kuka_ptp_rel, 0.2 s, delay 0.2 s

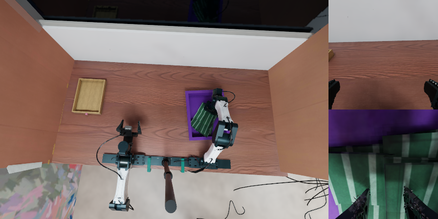R joints -7 119 84 -55 0 21, 379 -301 32, 0 1 -100, -48 -88 -1, 38. L joints -3 1 1 -7 0 0, 241 246 174, 99 -3 -13, -3 -100 -3, 96. Camera 73 19 1164, 26 1 -97, 4 -100 0

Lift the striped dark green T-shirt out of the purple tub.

R: PTP_REL {A1 -0.08, A2 0.02, A3 0.11, A4 -0.14, A5 -0.22, A6 -0.08}
